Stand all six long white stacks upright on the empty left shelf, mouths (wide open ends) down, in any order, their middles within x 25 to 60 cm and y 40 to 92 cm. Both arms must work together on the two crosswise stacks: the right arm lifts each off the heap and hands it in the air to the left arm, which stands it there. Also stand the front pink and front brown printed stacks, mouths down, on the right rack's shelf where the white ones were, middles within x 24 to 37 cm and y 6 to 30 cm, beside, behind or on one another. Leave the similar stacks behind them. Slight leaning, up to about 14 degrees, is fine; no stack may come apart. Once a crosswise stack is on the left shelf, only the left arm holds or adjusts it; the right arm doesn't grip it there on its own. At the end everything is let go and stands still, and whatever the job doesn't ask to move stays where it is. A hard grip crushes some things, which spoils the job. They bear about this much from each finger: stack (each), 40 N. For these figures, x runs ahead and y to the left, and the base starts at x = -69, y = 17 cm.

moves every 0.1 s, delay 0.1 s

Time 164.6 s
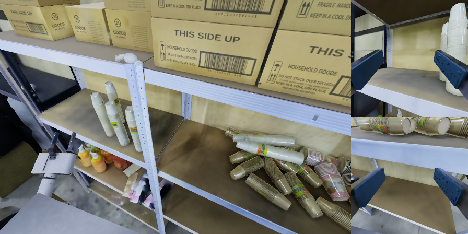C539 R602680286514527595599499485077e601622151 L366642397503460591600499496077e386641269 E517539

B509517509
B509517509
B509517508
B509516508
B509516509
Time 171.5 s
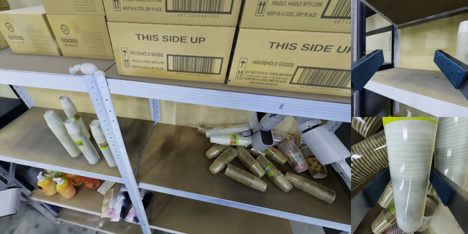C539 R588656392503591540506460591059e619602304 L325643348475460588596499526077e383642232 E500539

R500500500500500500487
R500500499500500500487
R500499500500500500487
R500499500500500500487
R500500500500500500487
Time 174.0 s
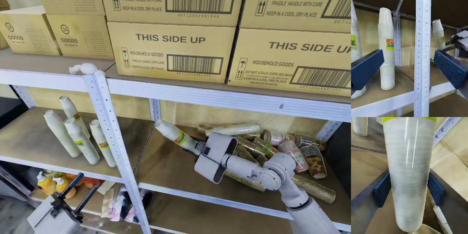C539 R507634364436532570551449569046e607636267 L429639329559469575579501438077e380636207 E500539

R459508455497497521500 L564496483497516501500
R461510454496498521500 L563495483498516502500
R464512454495498520500 L554495485499513502500
R467515454494497519500 L546496487499511501500
R472523459493498517500 L534497490499508500500
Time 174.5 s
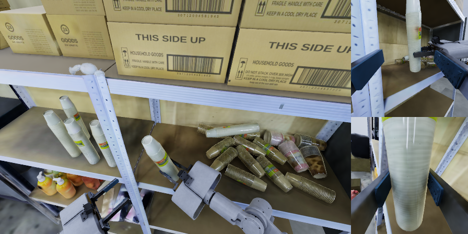C539 R486640340425509565562476575046e603642250 L460637320577474558560499420077e377637211 E500539

R476530464492499516500 L524497493499506501500
R482533474493499512500 L512499497499503501500
R489533484495499508500 L503500499
R494525492497500505500
R496518495498500503500
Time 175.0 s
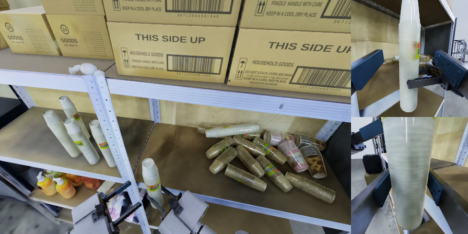C539 R478656328423502563563497577046e603641251 L466637318580475554555499417077e376638213 E500539

R498507498
hold
hold
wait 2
L508498505
L515496510501500499500
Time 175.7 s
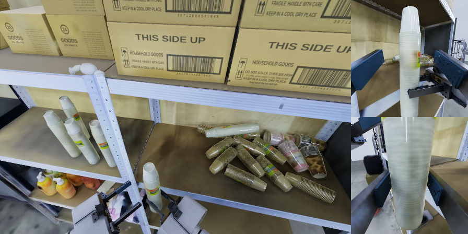C539 R477660327423502564564500577046e602641252 L467637319581476554555499417077e378639215 E500539

L522494514
L526493516
L522493514
L517494512
L513495509
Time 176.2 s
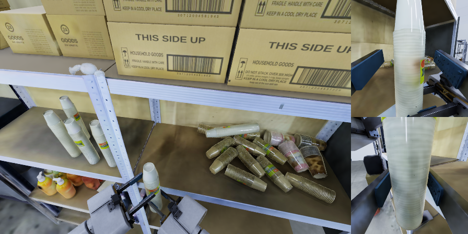C539 R478660327423502564564500577046e602641252 L477634325580474554555500417077e383642221 E500539

L511496507
L508497506
L506497505
L503498502
hold
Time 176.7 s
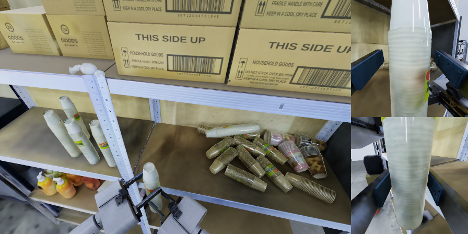C539 R478660327423502564564500577046e602641252 L482632328580474554555500417077e386643224 E500539

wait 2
L500500500499500500494
L500500500500500500494
L500500500500500500487
L500499500500500500487
L500499500500500500487
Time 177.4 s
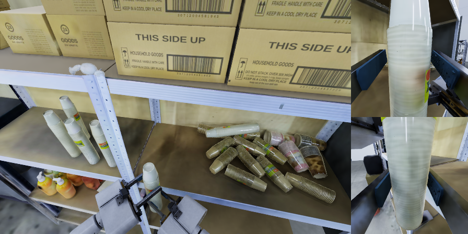C539 R478660327423502564564500577046e602641252 L482633328580474554555499417063e386643224 E500539

L500500500500500500487
L500500500500500500487
L500499500500500500487
L500500500500500500487
L500500500500500500487
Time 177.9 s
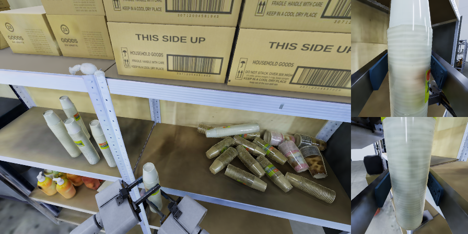C539 R477660327423502564564500577046e602641252 L482633328580474554555499417049e386643224 E500539

L500500500500500500494
L500499500500500500494
L500499500500500500494
L500500500500500500504
hold
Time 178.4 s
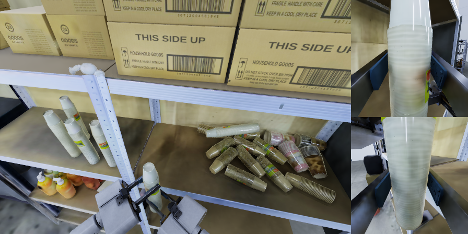C539 R477660327423502564564500577046e602641252 L482633329580474554555499417049e386643224 E500539

hold
R500500500500500500530
R500500500500500500530
R500500500500500500521
R500500500500500500508
hold
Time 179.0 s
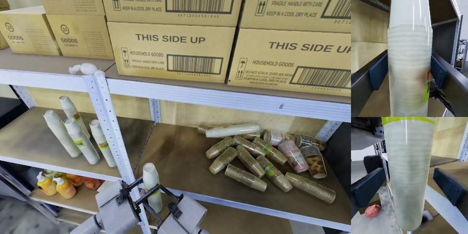C539 R477659327423501564564500577076e603641251 L482634329580475554556499417049e386643224 E500539

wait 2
R507498494
R513497489
R525498485501501497500 L491498501
R534497484501502494500 L482497501501499499500
R541498503504504486500 L469496502501497498500
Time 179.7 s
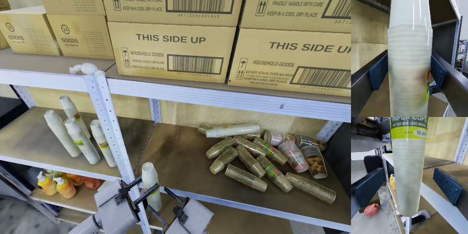C539 R484656322423502564564497577076e607642245 L480632329580474554556499417049e385643224 E500539

R545499521507506480500 L460494503501496498500
R540498537507507479500 L448492505502495499500
R533498546506507479500 L440490507502495499500
R528494551505506479500 L437489509502494499500
R527494552504505479500 L437488511502494499500
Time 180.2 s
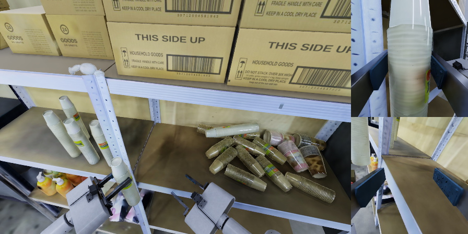C539 R506655341436523574563461567076e606643235 L450628333573470561564501423049e374639219 E500539

R527492553502504479500 L438487513502494499500
R527490554501504479500 L438486515502493500500
R528488552500503479500 L438486517501492500500
R530486551499502479500 L438486518501492500500
R534485549497502478500 L439486520502492500500
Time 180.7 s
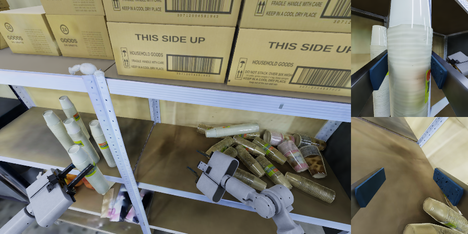C539 R522651368454544577546438563076e595640254 L417620341564467569573502432049e364633219 E500539

R537484547495502478500 L440486522502492500500
R540484544494501478500 L441486524501491501500
R543484543493499477500 L441487525501491501500
R547489540491498477500 L441489528501491501500
R551492537491498478500 L442490530501490501500
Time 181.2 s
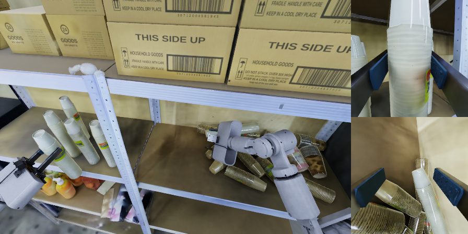C539 R541645389475567570521433571076e594627283 L388615353554467577583504444049e356630224 E500539

R553496532490496480500 L443491533501489501500
R554499529490495481500 L444493535500489501500
R548501523491495484500 L446494538500489500500
R541503518492496487500 L448495540500488500500
R530503512494497491500 L450496543500487500500
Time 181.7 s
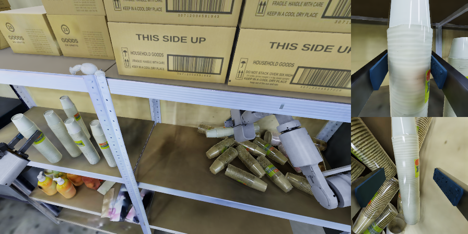C539 R568645404496583555492444583076e600607304 L359613371538467586592504461049e352628238 E500539

R522502508496497494500 L452497544500487500500
R511501504498498497500 L454498545499486500500
R503500501 L456499546499486500500
L464503541498487499500
L470505535498488498500
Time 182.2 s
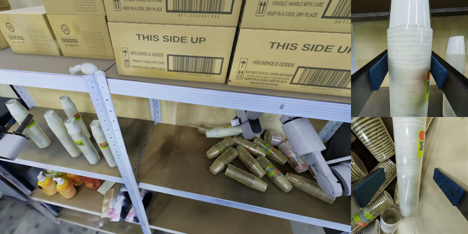C539 R577647406502586550486450586076e602601308 L332614397512470595599504489049e354625260 E500539

L481509523499491499500
L490511513499494499500
L496507506499497499500
L499501502
hold
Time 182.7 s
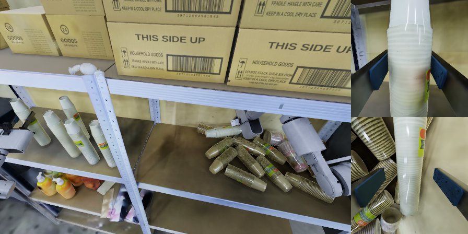C539 R577647406502586550486450586076e601600308 L326619404502473596600502498049e358625269 E500539

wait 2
R496503502496501500495 L500503500
R492506504492502500495 L500509499
R490509507493501500489 L500508500
R493513509495501499490 L500507500
R496513507497501499494 L500504500
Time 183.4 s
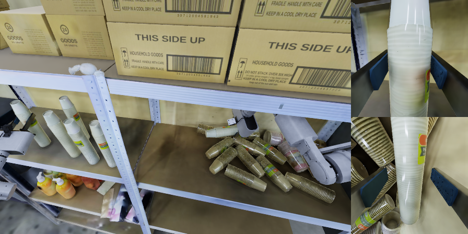C539 R574652408503591541487460591064e595593312 L326622404502472596600503499049e359624270 E500539

R498510506
R499507505
R500506503
R500503502
hold
